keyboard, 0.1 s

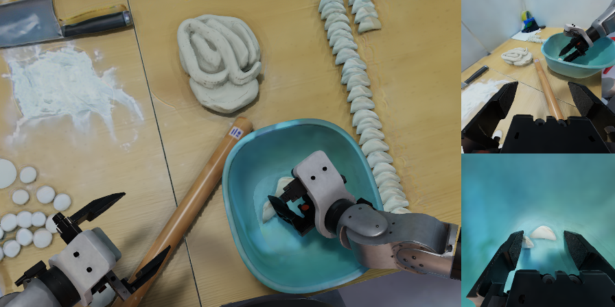R 88 695 127, -50 71 50, 78 12 61, 63. L -109 583 59, 64 44 63, 66 11 -74, 82. Camera 723, 0 97 25, 100 0 0

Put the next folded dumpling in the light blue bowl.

-
